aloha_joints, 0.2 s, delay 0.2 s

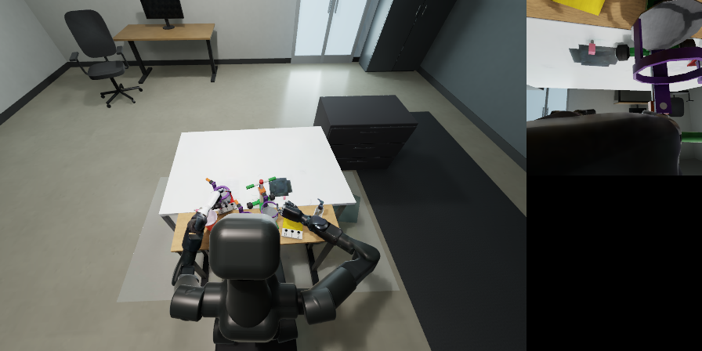R joints -48 -56 62 -7 -106 6 -21, 494 -137 172, 84 23 -50, -27 96 0, 56, tips -55 85 167, -60 157 180, -50 91 113, -69 94 108, -86 95 101. L joints -27 26 0 -16 17 15 -23, 496 156 218, 30 -77 -56, 86 -4 51, 44, tips -5 113 152, -4 178 160, 16 107 102, 27 112 103, 43 113 105. Camera -95 -35 1141, 63 1 -78, 2 -100 0
[-0.467, 0.453, -0.005, -0.273, 0.303, 0.261, -0.399, 0.50, -0.005, 0.113, 0.152, -0.004, 0.178, 0.160, 0.016, 0.107, 0.102, 0.027, 0.112, 0.103, 0.043, 0.113, 0.105, -0.835, -0.978, 1.078, -0.122, -1.858, 0.110, -0.375, 0.68, -0.055, 0.085, 0.167, -0.060, 0.157, 0.180, -0.050, 0.091, 0.113, -0.069, 0.094, 0.108, -0.086, 0.095, 0.101]

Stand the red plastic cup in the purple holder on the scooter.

[-0.426, 0.583, 0.050, -0.338, 0.341, 0.222, -0.540, 0.58, -0.005, 0.114, 0.152, -0.004, 0.178, 0.160, 0.016, 0.107, 0.102, 0.027, 0.112, 0.103, 0.043, 0.113, 0.105, -0.705, -1.061, 1.027, -0.149, -1.906, 0.186, -0.369, 0.74, -0.055, 0.086, 0.167, -0.060, 0.157, 0.180, -0.050, 0.091, 0.113, -0.069, 0.094, 0.108, -0.086, 0.095, 0.101]
